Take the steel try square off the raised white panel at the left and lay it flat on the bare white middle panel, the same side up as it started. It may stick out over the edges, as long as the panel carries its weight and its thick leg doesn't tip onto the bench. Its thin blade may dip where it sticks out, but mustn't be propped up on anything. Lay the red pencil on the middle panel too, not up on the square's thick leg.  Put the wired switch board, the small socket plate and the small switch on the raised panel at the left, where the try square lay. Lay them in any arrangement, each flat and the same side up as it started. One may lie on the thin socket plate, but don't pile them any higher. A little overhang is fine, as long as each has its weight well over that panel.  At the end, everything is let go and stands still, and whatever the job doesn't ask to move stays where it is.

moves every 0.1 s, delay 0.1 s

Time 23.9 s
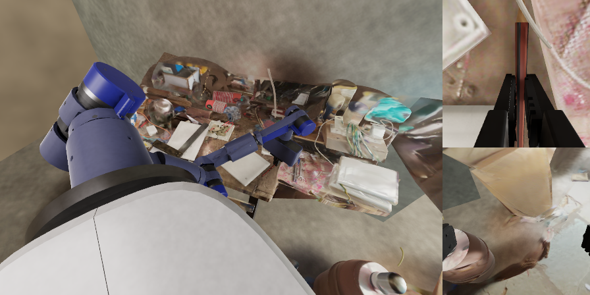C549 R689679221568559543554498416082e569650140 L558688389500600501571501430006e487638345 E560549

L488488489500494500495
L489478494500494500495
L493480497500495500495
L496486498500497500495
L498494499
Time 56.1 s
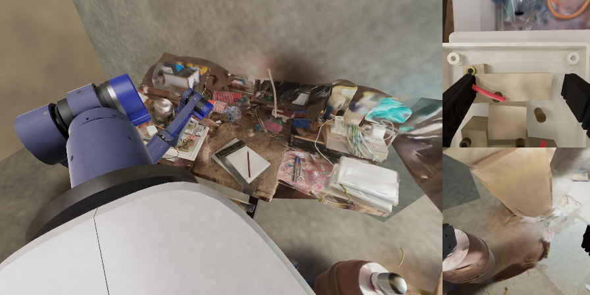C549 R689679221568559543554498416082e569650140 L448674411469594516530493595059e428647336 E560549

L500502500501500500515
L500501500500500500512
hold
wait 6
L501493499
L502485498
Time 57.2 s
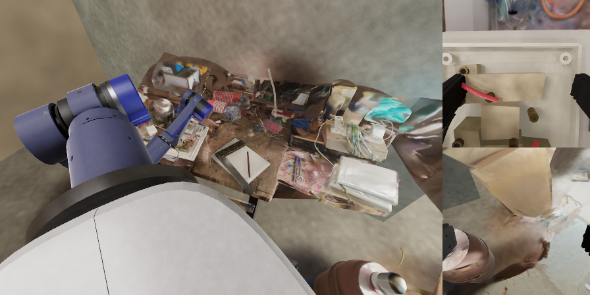C549 R689679221568559543554498416082e569650140 L448674411468593517529493595072e429647337 E560549

L499471499
L496460500
L487456503
L478457506
L481469506
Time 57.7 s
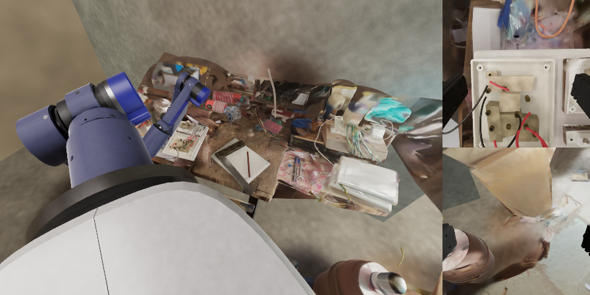C549 R689679221568559543554498416082e569650140 L444655411469594517529492595072e426643345 E560549

L485480504e448469528
L491490501
L497497501
hold
hold
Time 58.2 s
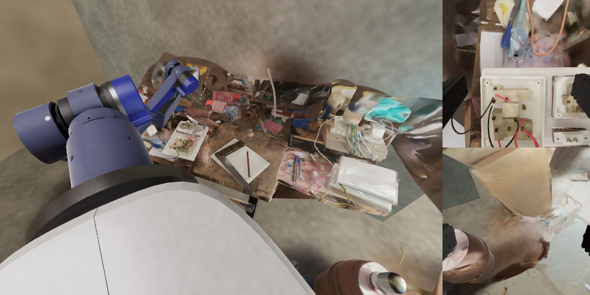C549 R689679221568559543554498416082e569650140 L439649412468593517529492596072e413635354 E560549

hold
hold
hold
hold
hold
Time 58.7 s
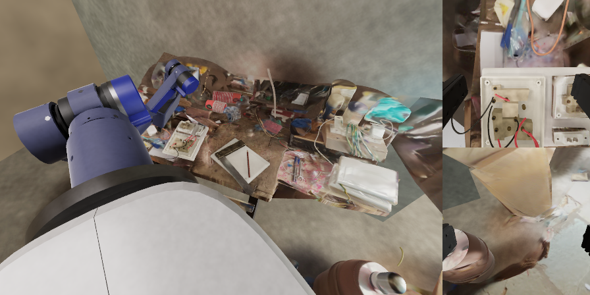C549 R689679221568559543554498416082e569650140 L439649412468593517529492596072e413635354 E560549

hold
hold
hold
hold
hold
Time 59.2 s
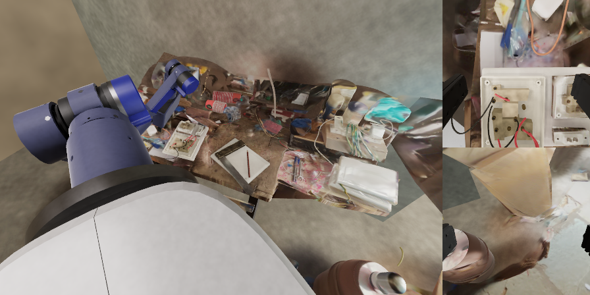C549 R689679221568559543554498416082e569650140 L439649412468593517529492595072e413635354 E560549

done
